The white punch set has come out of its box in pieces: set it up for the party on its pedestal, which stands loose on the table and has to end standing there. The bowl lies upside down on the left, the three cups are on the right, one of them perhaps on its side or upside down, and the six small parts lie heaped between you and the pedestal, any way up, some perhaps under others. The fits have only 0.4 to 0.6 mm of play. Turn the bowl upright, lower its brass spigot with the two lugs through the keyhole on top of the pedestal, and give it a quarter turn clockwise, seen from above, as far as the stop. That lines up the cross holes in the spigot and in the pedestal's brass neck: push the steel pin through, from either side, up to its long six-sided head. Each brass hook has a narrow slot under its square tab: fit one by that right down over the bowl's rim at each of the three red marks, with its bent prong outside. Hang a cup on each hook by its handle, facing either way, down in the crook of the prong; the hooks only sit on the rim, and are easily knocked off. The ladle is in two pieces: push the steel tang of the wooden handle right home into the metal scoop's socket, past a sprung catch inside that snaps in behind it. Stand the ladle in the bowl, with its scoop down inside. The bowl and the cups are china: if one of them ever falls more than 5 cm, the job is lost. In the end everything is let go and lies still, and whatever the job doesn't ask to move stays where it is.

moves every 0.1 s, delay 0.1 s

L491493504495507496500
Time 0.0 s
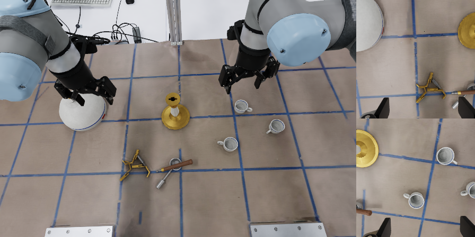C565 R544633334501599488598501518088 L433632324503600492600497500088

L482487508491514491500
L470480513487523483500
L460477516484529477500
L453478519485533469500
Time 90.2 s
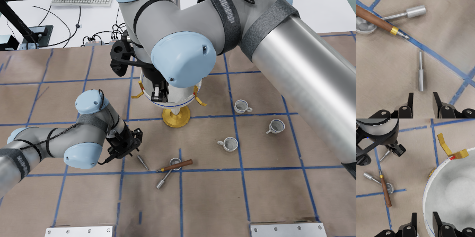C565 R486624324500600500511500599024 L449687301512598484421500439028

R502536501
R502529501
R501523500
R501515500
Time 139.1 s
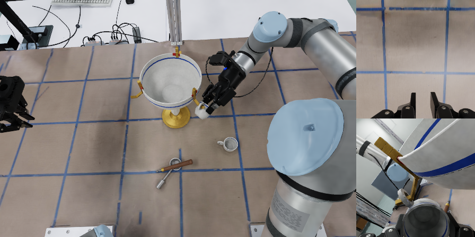C565 R515650326435526429461570561057 L383631309500600500504500400022

R498502502504500504490
R498502502504500504490
R498502502504500504490
R497502502504500504490
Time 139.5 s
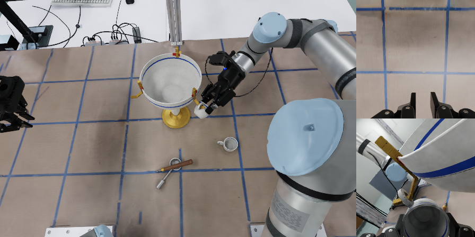C565 R514651327434527429459566563057 L383631309500600500504500400022

R498501501503500503490
R499501501502500502490
hold
hold
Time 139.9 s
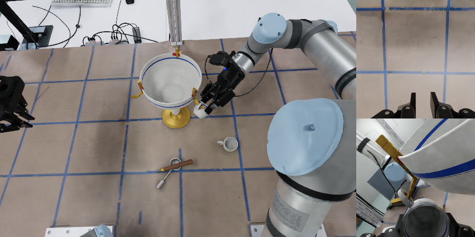C565 R514651327434527430457563565057 L383631309500600500504500400022

hold
R500500500500500500514
hold
R500500500500500500513
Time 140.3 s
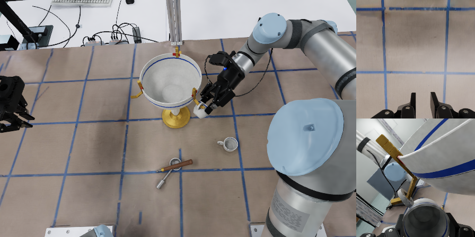C565 R514651328434527430457563565057 L383631309500600500504500400022

R500500500500500500513
R500500500500500500510
hold
hold
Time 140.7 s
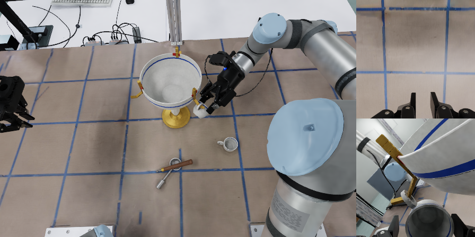C565 R514651328434527430457563565070 L383631309500600500504500400022

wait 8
R504498504
R508497508
R514494514
R520492519
R526491519500499494500
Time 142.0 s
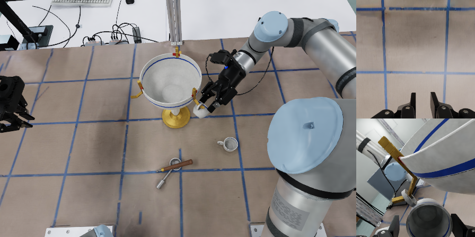C565 R515650329433527430457563565069 L383631309500600500504500400022

R531491517501499489500
R532495506502499477500
R533499495504499467500
R532505484508502457500
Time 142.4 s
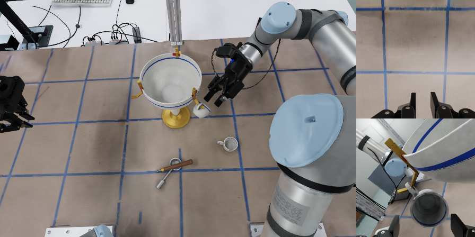C565 R522649333437533430462566565069 L383631309500600500504500400022

R531511475510505450500
R530518471514511446500
R529523469517515445500
R528529470520521447500
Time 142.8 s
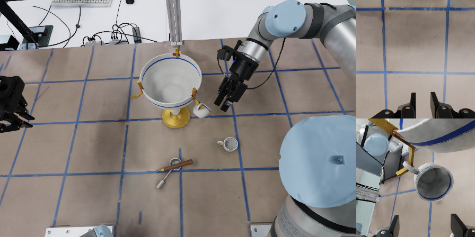C565 R529651328453560435491570571069 L383631309500600500504500400022

R528533470523526449500
R527538471526531454500
R526541471529534457500
R525545472531536463500
